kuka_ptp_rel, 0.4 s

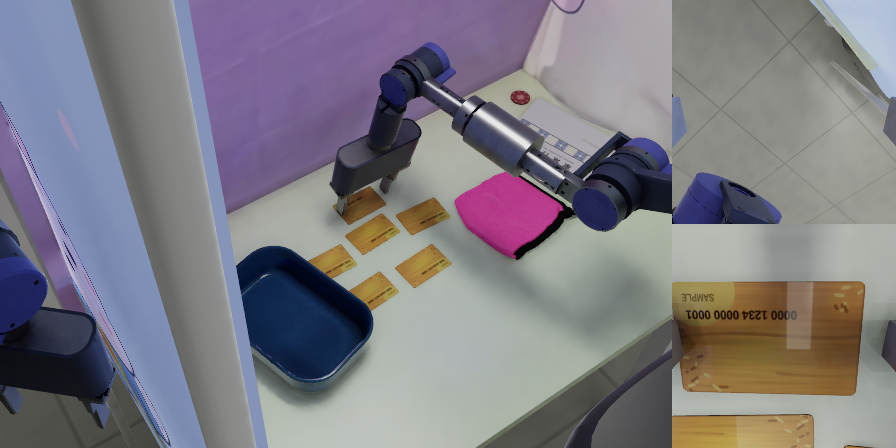R joints 155 -90 -84 -30 -3 84 12, 705 -174 18, 17 5 -98, 1 -100 -5, 90. L joints 17 53 -67 -108 -95 145 -38, 406 443 378, -1 0 -100, -69 -73 0, 90. Camera -84 414 1199, 51 -34 -79, -56 -83 0

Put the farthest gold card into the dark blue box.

R: PTP_REL {A1 0.55, A2 -0.35, A3 0.00, A4 1.16, A5 -0.24, A6 -0.63, A7 0.36}
L: GRIP(89.6)
